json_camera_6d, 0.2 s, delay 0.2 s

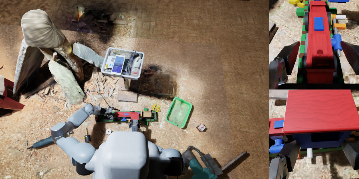R 2 282 1424, 2 -37 93, 100 4 -1, 64. L -149 232 1468, 87 20 46, 1 91 -42, 66. Camera 1568, 0 -40 -92
{"right": {"position": [0.002, 0.282, 1.424], "rotation": [0.030, -0.930, -0.366, 0.999, 0.036, -0.008], "gripper": 0.064}, "left": {"position": [-0.149, 0.232, 1.468], "rotation": [0.500, -0.373, -0.781, 0.015, 0.906, -0.423], "gripper": 0.066}}

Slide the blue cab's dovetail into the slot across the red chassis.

{"right": {"position": [-0.008, 0.289, 1.430], "rotation": [0.029, -0.936, -0.352, 0.999, 0.034, -0.008], "gripper": 0.023}, "left": {"position": [-0.149, 0.232, 1.468], "rotation": [0.500, -0.372, -0.782, 0.014, 0.907, -0.422], "gripper": 0.066}}
